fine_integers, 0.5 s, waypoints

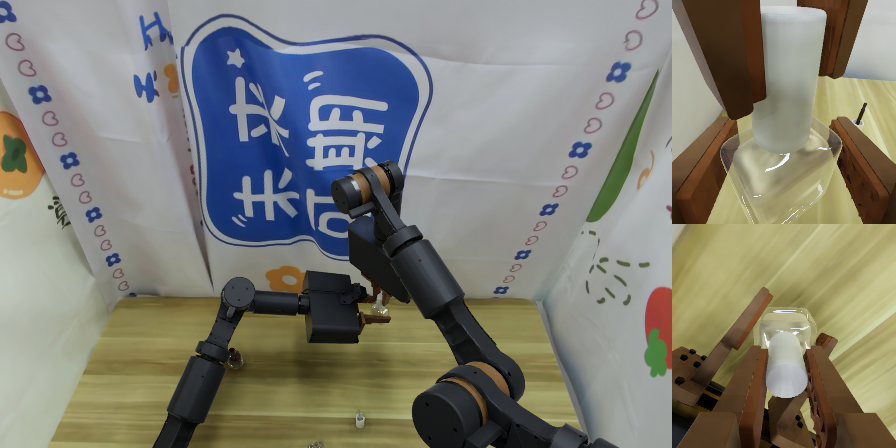R 562 -81 196, 0 0 -100, -74 -68 0, 14. L 562 -83 155, 11 -96 -27, -99 -12 1, 37. Camera 12 -12 887, 74 2 -68, 0 -100 -2
56215,-8100,19578,-28742,12650,-42,1412,56163,-8274,15526,15075,-13296,11395,3711

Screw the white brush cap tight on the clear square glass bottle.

56153,-8037,19228,-21889,22515,-73,0,55962,-8571,15745,15008,-13304,11440,0
